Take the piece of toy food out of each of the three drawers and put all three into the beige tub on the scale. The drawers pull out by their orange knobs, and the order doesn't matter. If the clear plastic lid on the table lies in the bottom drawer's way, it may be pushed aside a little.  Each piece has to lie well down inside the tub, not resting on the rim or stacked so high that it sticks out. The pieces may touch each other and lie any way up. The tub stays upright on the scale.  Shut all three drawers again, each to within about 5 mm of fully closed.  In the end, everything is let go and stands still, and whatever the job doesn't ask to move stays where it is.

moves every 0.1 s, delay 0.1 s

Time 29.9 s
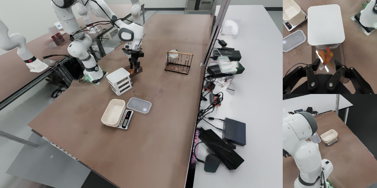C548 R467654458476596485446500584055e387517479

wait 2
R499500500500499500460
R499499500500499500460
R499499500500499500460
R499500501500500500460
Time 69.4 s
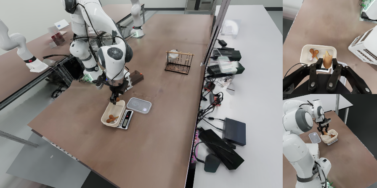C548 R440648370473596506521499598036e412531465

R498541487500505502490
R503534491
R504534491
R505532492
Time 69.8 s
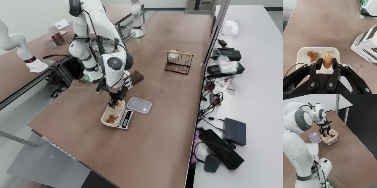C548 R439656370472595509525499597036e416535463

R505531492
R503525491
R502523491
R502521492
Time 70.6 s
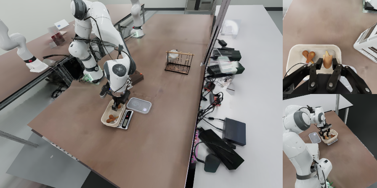C548 R440665370471595508525499597036e421540462

R501520494
R501518494
R500515493
R500513493
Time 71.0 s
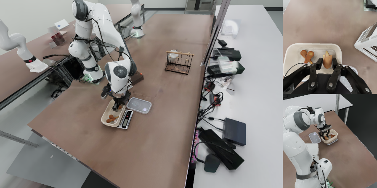C548 R440667370471595508525500597036e421541461

R500511493
R501510493
R501510494
R500509494
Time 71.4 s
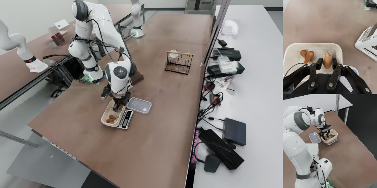C548 R440669370471596508526500597036e422541461

R500506496
R500503497
R502500499
R502499499
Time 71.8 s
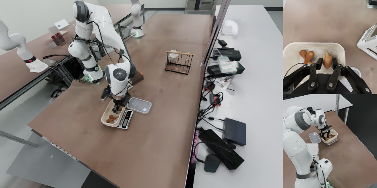C548 R440671369472596508525500597036e422542460

R502498499
hold
hold
hold
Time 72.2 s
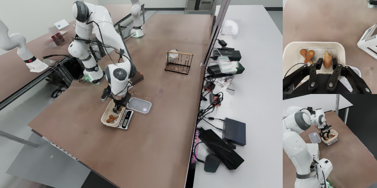C548 R441670368472596507525500597036e422542460

hold
hold
R499500501501500500514
R499500501501500500511
R499500501501500500511
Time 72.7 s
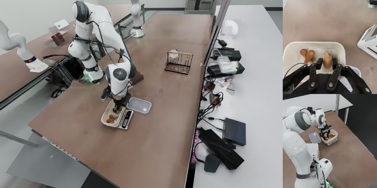C548 R440670368472596507525500597039e422542460

R500500502501500500509
hold
R500500502
hold
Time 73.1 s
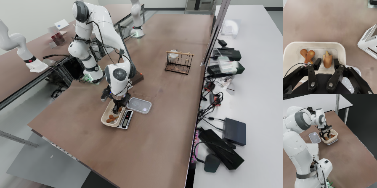C548 R440670368472596508525500597048e422542459

hold
hold
hold
hold
hold
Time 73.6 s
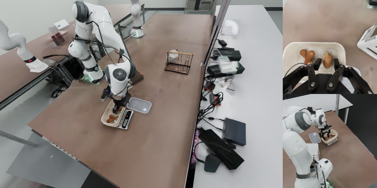C548 R440670369472596508525499597048e422542459

R502480500
R504461499
R506443500
R506431502
R511441515498495501500
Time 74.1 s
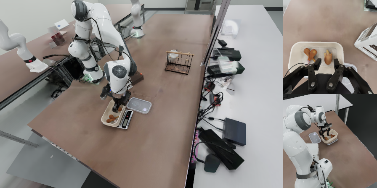C548 R443660367473596509524498597048e420539461

R515456528498491502500
R516473534498490503500
R516487540498489504500
R514496542498488504500
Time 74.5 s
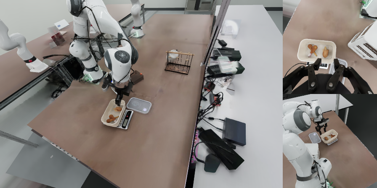C548 R451649374472596506513497599048e416534466

R514500543497487504500
R508500534497490503500
R510500533497489502500
R513500533497488501500
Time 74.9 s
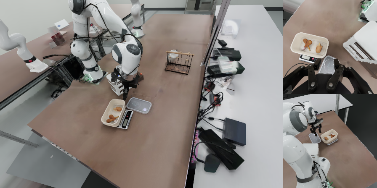C548 R457649386468595503500497600048e415532472

R517501536497486500500
R514501530497489499500
R515502531496488499500
R516502532496487500500
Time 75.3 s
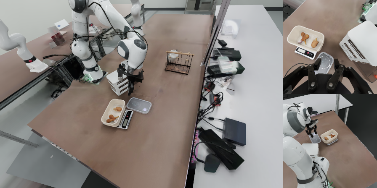C548 R464650396467594499488497599048e414531476

R518503536496485500500
R514502529497488500500
R515503530497488499500
R516503530497488499500
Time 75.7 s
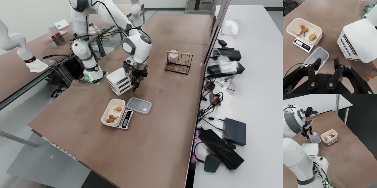C548 R471651406466594495476497597048e414530480

R519504534497487499500
R514503528497489499500
R515504529497490499500
R516505529496492499500
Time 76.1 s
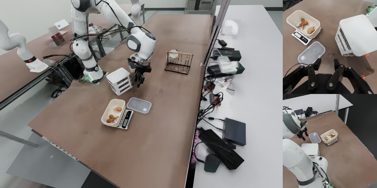C548 R478653417466594491465496593048e414531484

R519506533496492498500
R516504525496494498500
R517505526495494498500
R519506527495494499500
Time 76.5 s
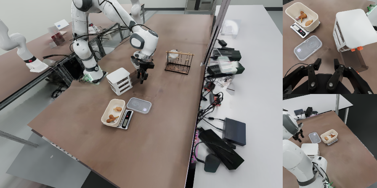C548 R482654426467594490459495591048e414531487

R523507530495493499500
R520506523495495499500
R522508523494495499500
R523509524494495499500
